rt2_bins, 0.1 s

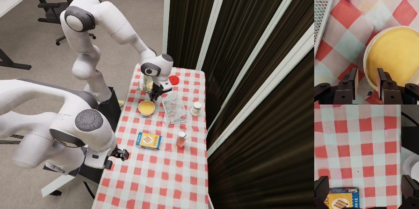R 333 -256 301, -1 -2 -100, -100 2 1, 85. L 417 219 102, -19 -20 -96, -68 -68 28, 24. Camera 554 -424 1023, -10 54 -83, 98 19 0

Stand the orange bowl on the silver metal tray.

0 128 128 128 128 128 128 0 128 128 127 128 128 128 184
